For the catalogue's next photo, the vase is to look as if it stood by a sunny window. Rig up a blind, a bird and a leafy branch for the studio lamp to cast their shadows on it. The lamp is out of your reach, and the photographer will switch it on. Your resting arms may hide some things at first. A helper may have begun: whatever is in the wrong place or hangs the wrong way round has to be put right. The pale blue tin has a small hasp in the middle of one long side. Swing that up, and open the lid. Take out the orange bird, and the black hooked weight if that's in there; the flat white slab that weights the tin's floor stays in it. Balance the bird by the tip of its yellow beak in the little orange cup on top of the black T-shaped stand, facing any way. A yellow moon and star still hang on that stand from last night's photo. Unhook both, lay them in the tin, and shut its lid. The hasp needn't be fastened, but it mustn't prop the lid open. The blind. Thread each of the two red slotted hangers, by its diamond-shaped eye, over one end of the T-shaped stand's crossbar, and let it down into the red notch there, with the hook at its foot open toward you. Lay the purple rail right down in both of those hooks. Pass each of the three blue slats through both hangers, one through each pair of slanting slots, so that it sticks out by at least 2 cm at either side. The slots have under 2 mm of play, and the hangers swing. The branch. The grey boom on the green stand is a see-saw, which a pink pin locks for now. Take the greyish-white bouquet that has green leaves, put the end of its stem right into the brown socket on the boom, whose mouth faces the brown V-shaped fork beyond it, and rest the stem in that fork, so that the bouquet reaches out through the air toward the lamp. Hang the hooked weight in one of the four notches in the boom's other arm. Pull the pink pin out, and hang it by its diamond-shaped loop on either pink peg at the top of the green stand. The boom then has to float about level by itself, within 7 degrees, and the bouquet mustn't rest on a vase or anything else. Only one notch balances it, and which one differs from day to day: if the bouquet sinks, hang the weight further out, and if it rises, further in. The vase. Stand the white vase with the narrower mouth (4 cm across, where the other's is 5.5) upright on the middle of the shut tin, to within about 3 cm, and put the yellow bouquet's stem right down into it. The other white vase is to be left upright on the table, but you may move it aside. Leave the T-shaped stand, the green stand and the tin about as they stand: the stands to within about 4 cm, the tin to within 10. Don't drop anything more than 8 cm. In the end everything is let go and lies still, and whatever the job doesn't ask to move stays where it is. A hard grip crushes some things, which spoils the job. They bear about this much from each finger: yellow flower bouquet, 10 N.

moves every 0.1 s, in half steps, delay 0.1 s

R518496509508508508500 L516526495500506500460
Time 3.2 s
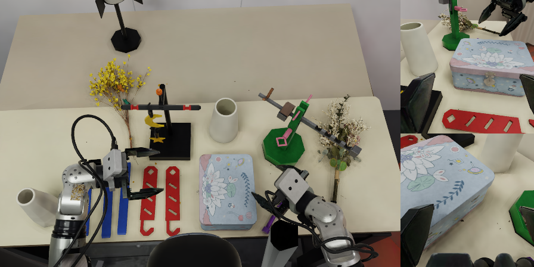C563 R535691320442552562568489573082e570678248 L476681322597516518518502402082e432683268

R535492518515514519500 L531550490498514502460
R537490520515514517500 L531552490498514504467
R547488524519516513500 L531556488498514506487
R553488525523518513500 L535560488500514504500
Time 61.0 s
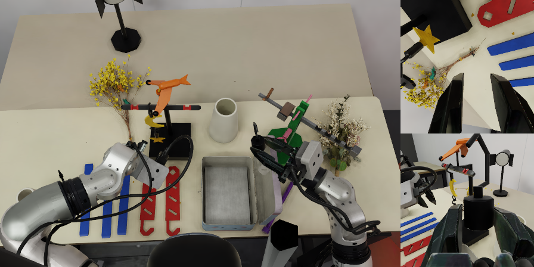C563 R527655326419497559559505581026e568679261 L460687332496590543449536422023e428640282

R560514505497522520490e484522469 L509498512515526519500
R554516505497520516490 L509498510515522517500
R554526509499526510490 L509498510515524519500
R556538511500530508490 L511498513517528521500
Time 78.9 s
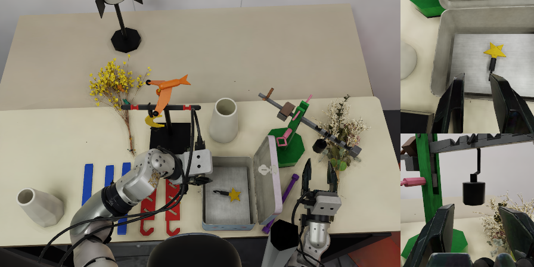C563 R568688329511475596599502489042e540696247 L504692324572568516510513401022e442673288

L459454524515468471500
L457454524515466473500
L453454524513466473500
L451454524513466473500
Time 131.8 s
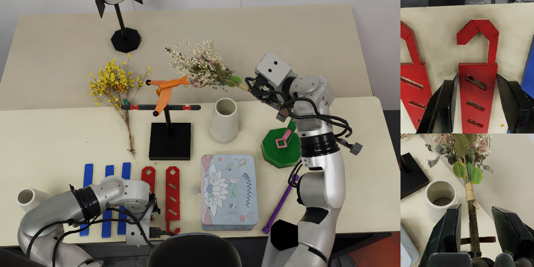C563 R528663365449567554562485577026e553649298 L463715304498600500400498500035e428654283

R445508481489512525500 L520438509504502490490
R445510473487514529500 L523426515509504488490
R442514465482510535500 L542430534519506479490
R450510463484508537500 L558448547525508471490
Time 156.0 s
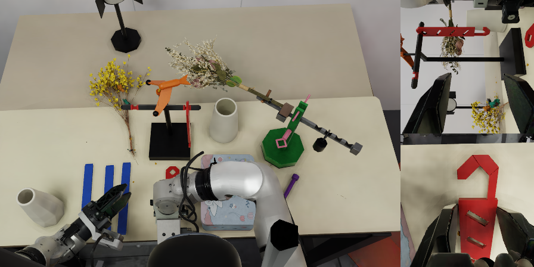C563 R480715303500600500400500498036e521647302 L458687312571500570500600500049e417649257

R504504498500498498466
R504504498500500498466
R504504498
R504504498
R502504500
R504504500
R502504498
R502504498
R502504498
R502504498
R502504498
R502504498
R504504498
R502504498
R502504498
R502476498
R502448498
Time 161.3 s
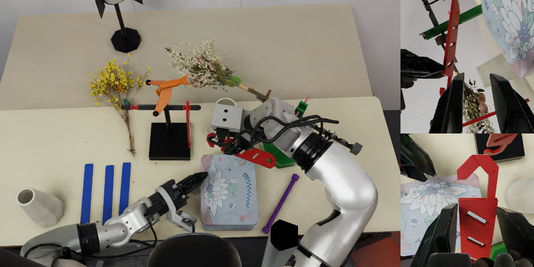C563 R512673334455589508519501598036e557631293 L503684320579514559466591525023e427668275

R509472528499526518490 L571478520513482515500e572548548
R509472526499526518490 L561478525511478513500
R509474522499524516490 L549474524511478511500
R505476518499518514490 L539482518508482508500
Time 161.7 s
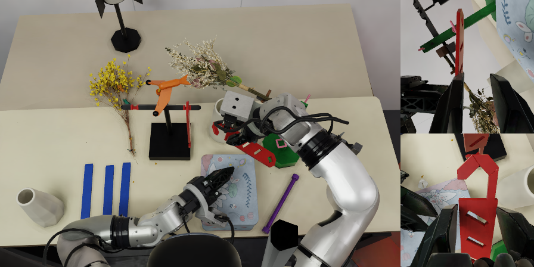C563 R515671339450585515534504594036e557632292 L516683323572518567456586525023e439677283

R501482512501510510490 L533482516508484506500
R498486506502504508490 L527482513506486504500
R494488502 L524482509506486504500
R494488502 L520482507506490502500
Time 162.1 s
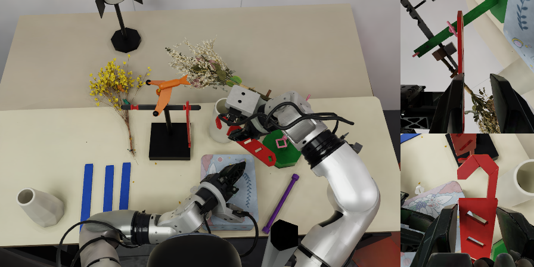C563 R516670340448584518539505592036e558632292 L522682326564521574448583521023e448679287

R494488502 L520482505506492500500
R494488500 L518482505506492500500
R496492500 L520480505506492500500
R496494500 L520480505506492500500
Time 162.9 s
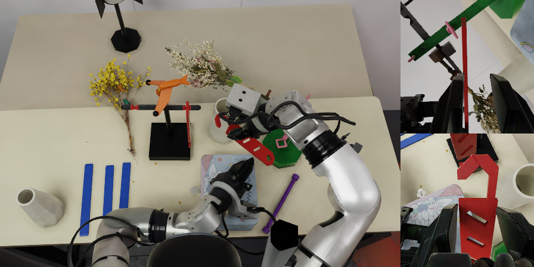C563 R515668340446582518539506592036e558632292 L525682327556523580443581516023e457680289

L508482498506502496500
L508482496506502496500
L506484496504502496500
L504490498
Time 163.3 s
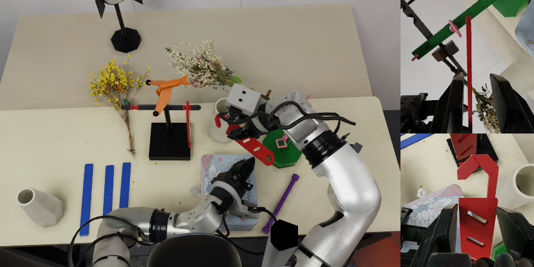C563 R515668340446582518539506592036e558632292 L526680327556521580444581518023e457679290

L502494498
hold
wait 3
L509502512
L519504523498500500500
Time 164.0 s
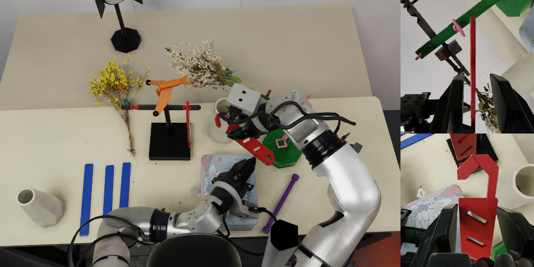C563 R515668340446582518539505592036e558632292 L527679327557520580445581519023e458679290

L521510527494498500500
L517512523494498502500
L513512519
L511510517
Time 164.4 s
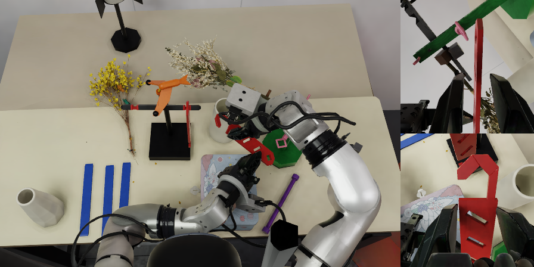C563 R515668340446582518539505592036e558632292 L530680331557520580446582518023e461679291

L509508514496500500500
L509508514
L511508515
L509506510
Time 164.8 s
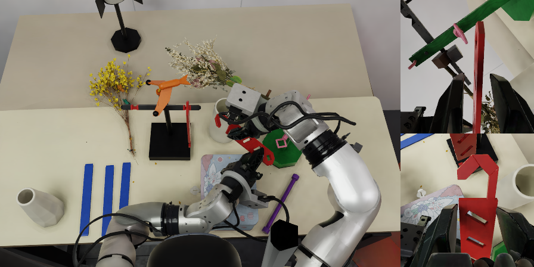C563 R515668340446582518539505592036e558632292 L532681333557521580446582517023e462678291

L504504506
L502504504
hold
hold
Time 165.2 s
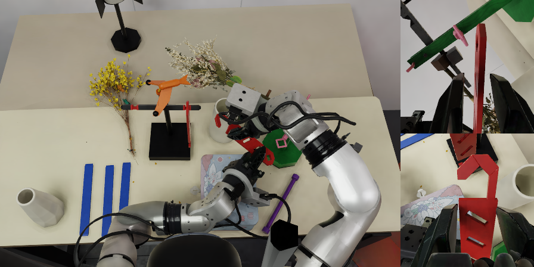C563 R515668340446582518539505592036e558632292 L533681334557521580446582517023e463678291

L502502500498500502478
L500502500498500500478
L500502500500500500492
hold
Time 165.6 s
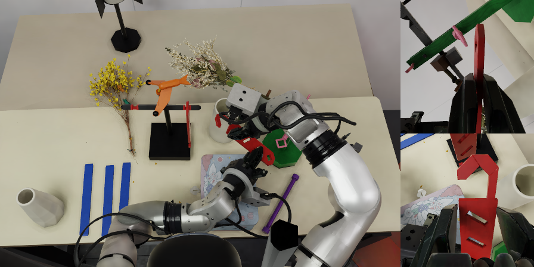C563 R515668340446582518539506592036e558632292 L533681334557521579446582517005e464678291

hold
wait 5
R498502500500500498514
R498502500500500498514
R500500500500500500512
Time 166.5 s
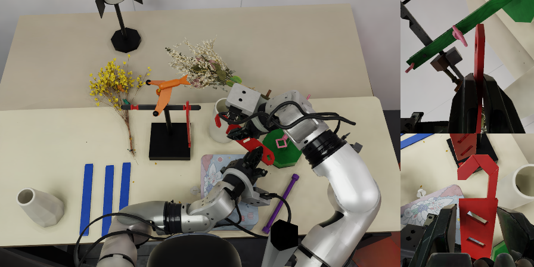C563 R515668340446582518539505592042e558632292 L533681335557521579446582516005e464678291

hold
hold
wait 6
R516478493 L484486491514504495496
R531454488 L469474482529510489496
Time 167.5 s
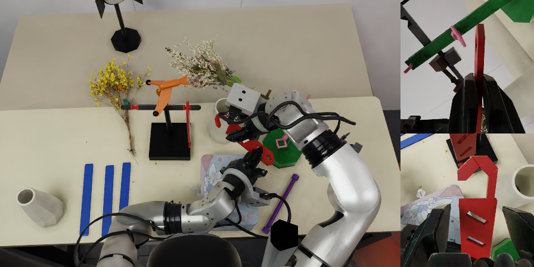C563 R515667340446582518539505592049e558631291 L532681334557521579446582517005e462679291

R535466482502484494500 L455464474539512482496
R531496478503472488500 L453460470541514480496
R523518479505464484475 L445456471535514476496
R513528479507464484475 L437456477529514471496
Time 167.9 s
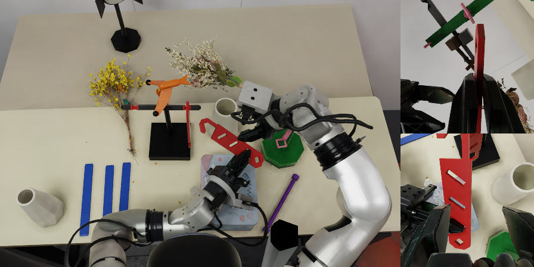C563 R520662337446583514530503595043e560630289 L524677331563499577455581538005e452681287

R509530484505472488487 L447464483519510475496
R509528486505474488500 L442468495505508472496
R509528484503470488500 L432470507498506468496
R509526486502474490500 L433476511494504470496
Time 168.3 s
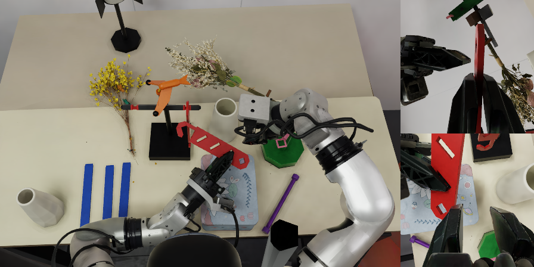C563 R522666334450586507512498599025e562631288 L513671328567481572471582549005e442681282

R513530483505470488500 L437478513488502463496
R513536479505464486500 L431478517484500459496
R517540475505458486500 L425484522478496457496
R517540475505458486500 L427484520478494457496
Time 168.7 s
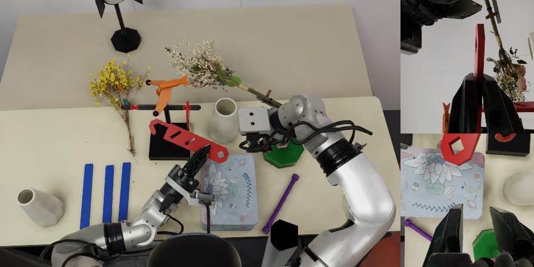C563 R523671331454589500492496600025e563633288 L501668330562472573490590543005e434679277

R521540473507458486500 L431486519480494457496
R523542471505458486500 L433486519480492457496
R526544467505456488500 L435488517482492455496
R528544467505456488500 L437490515482492455496
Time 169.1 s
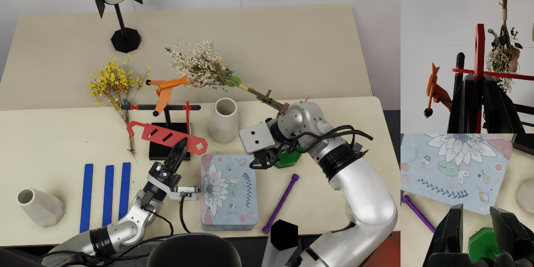C563 R527678326462592493467494594025e565635287 L490666333550467580512594531005e431679271

R530544463505456488500 L437494513482492455496
R530544463503456488500 L439494511484492455496
R530546461502456490500e506502494 L441496509486492455496
R530546461500456492500e504502496 L443496509486492455496
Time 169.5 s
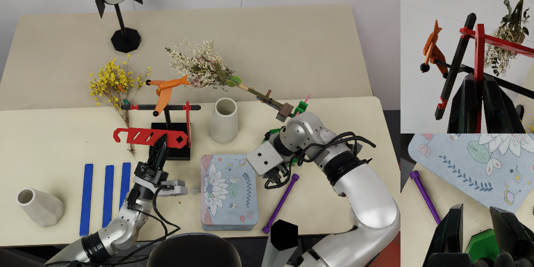C563 R532685320470594486443494582025e567638285 L479665335536463586536590523005e429681266

R536552456498456492500 L445498509486492455496
R540558452496456494500 L445500509486490455496
R530542467496472496500 L462500506492494470496
R530540469494480498500 L468500504493494476496
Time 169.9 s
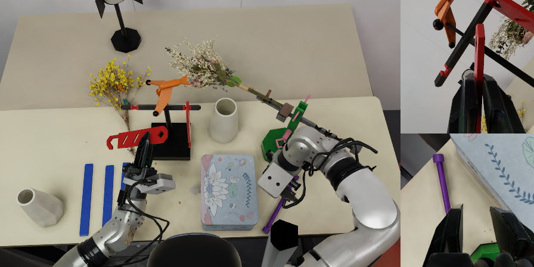C563 R537694313478595479423497564025e568639284 L470665337522463590557580519005e430682262

R536548464490484499500 L470502502493496476496
R544558452486482499500 L464506504491494472496
R532538470492488498500 L460504506492494464496
R515518485496494498500 L456506508492494458496
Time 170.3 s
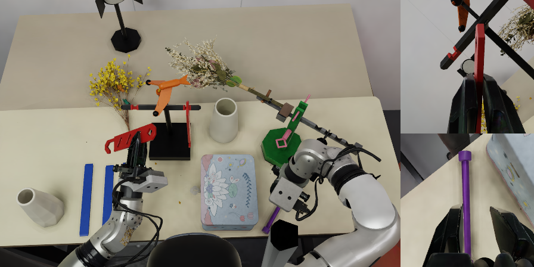C563 R543701307481594473417499556025e569642284 L465665337513463592568570519005e430684260

R504506494 L454506508490494453496
R502506494 L454506508492494454496
R502506494 L457504510492496454496
R504506494 L461502512494498454496
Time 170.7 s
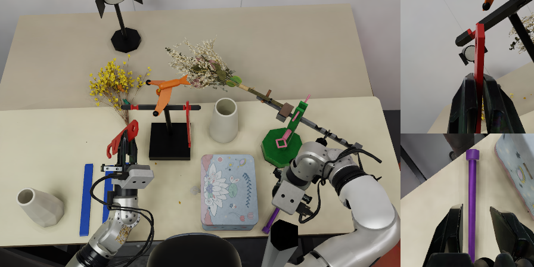C563 R544702307482594472416500554025e569643284 L457666339499465594584550519005e433687258

R504504494 L467500516494504454496
R502502496 L473502519494506454496
L481498525494512456496e519512511
L489494527496514458496
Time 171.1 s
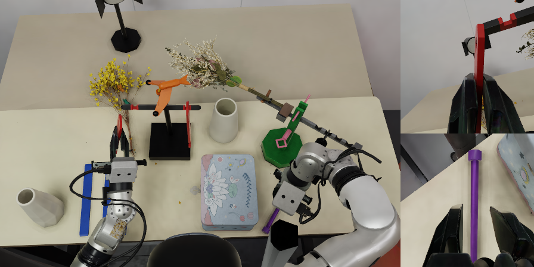C563 R544703306482594472416501554025e569643284 L452666342491469595595525517005e436689259

L493494520497512472496
L499496516497512480496
L503496514497512486496
L505494516497512486496
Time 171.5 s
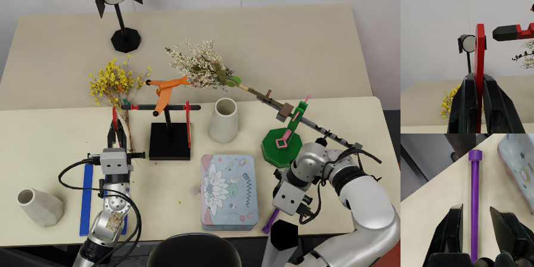C563 R545703306482594471416501554025e569643283 L451664345492472596599509511005e438690261

L505496516497512488496
L505498516497512488496
L503498514497512488496
L502500508498508492496
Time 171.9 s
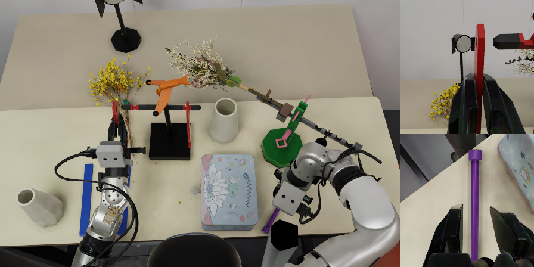C563 R545703306482594472416501555025e569643283 L452663348496474596600502504005e438690264

L502500504498504496496
hold
hold
hold
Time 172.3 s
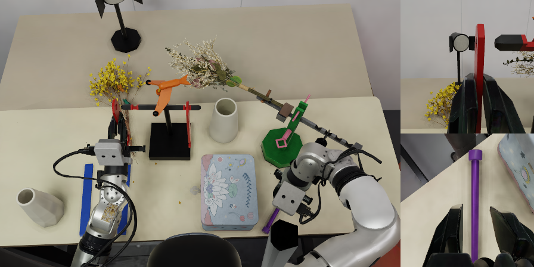C563 R545703306482594472416501555025e569643283 L452663349497474597600500503005e439690264

hold
hold
L510496499
L518496499502502498496
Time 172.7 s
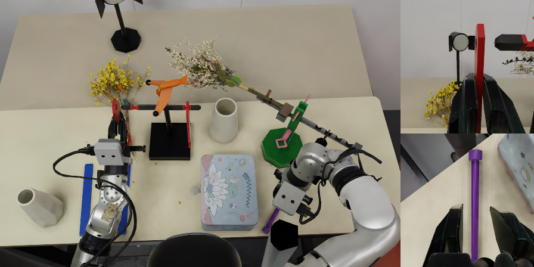C563 R545703306482594472416501555025e569643283 L452663349498475597600500502005e439690264

L528498499
L534502500
L524500499
L522502499
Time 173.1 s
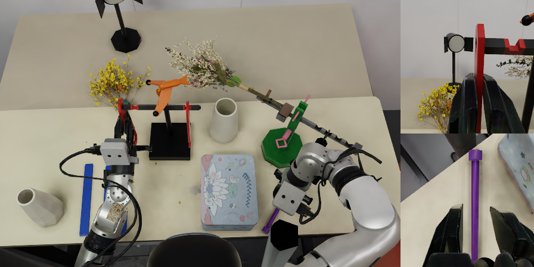C563 R545703306482594472416501555025e569643283 L456663349498474597600498501005e440690266

L522502499
L524500499
L516500499
L516502499
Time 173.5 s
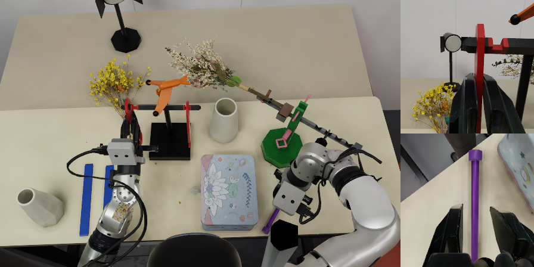C563 R545703306482594472416501555025e569643283 L459663349498474597600498501005e442691267

L518502499
L520500499
L518500499
L514500499
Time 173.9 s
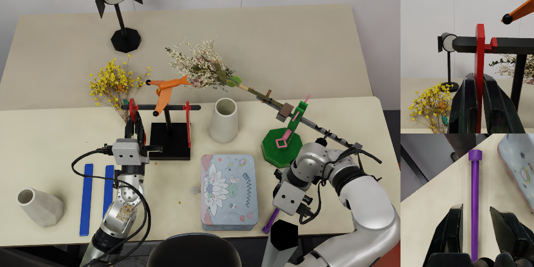C563 R545703306482594472416501555025e569643283 L461663349498474597600498501005e443691267

L510502499
L506500498
L504500498
L504500498
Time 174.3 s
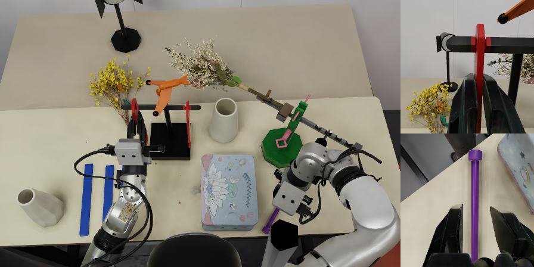C563 R545703306482594472416501555025e569643283 L462663349498474597600498501005e443691267

L504500498
hold
hold
hold
hold
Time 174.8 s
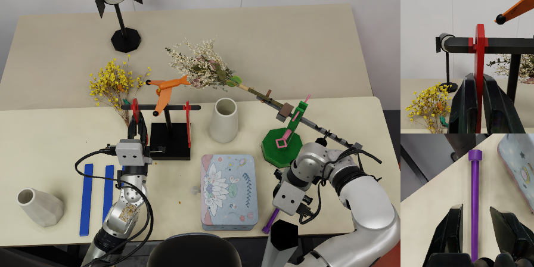C563 R545703306482594472416501555025e569643283 L463663349499474597600499501005e443691267

L498502500
L496502502
hold
L496500502
L496506502
L496512500
L496514500
L500508500
L500504502
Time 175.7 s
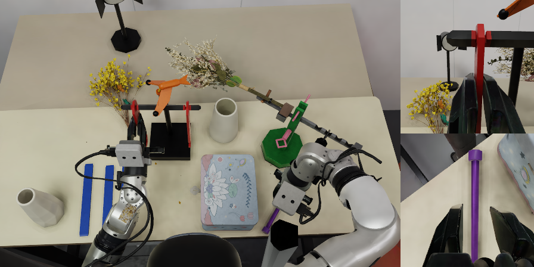C563 R545703306482594472416501555025e569643283 L462664349498474596600499502005e443692267

hold
hold
L500502500500500500514
L500502500500500500513
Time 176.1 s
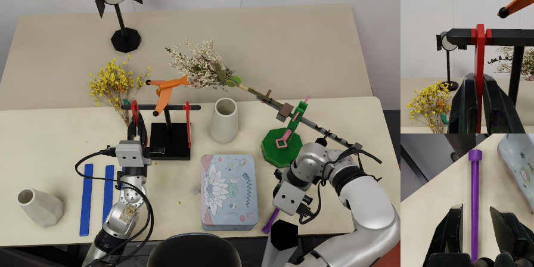C563 R545703306482594472416501555025e569643283 L462665349498474596600499501006e443692267

L500502500500500500509
hold
hold
hold
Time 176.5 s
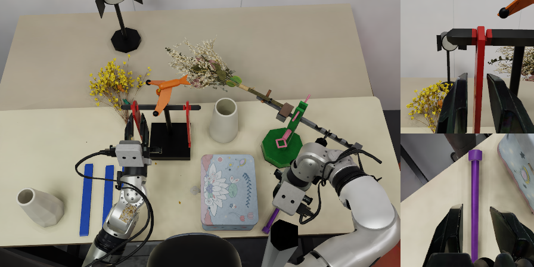C563 R545703306482594472416501555025e569643284 L462665349498474596600499501016e443692266

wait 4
R498518498 L501504482
R498534498 L502508468
R500540498 L504504462
R504534502 L504498468
R504526502 L501498474
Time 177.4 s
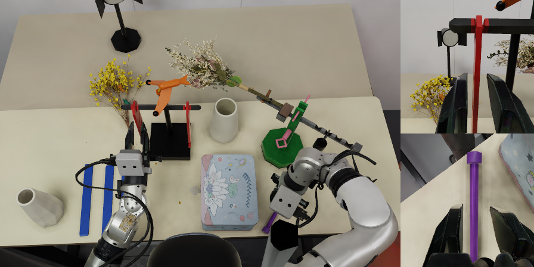C563 R543708305481594471416500555025e569645284 L462667344498475597600499501016e443693262

R504520502 L501496484
R504518500 L500494494
R504518500 L502494498
R504520500
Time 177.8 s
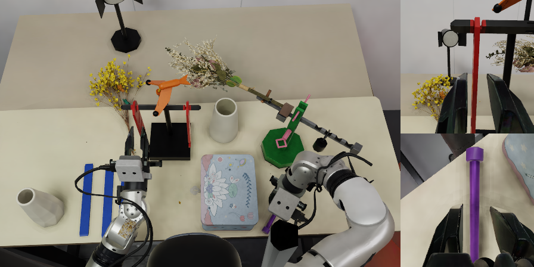C563 R543711305481594471416500555025e568647285 L463667342498474597600499501016e442693260

R504520502 L500496498
R504514502
R504508502
R504504500
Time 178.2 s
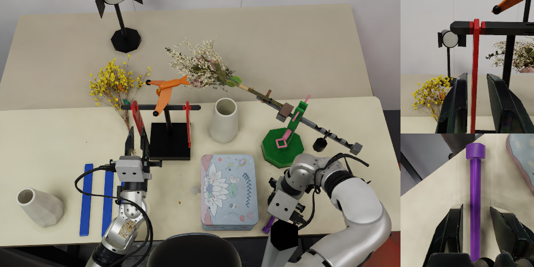C563 R543714305481594471416500555025e568648286 L463667342499474596600499501016e442693260

R504504500
R504502500
R504502500500500498476
R502502500500500498476
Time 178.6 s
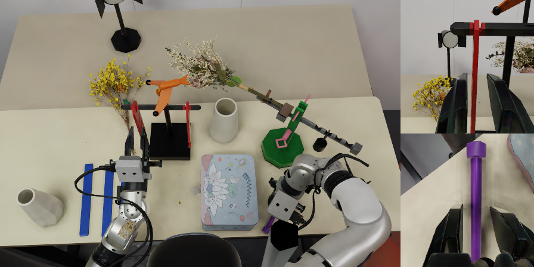C563 R543714305481594471416500555018e568648286 L463667341499474596600499501016e442693260

R502502500500500500490
R502502500500500500491
R502500500500500500491
R502502500500500498491
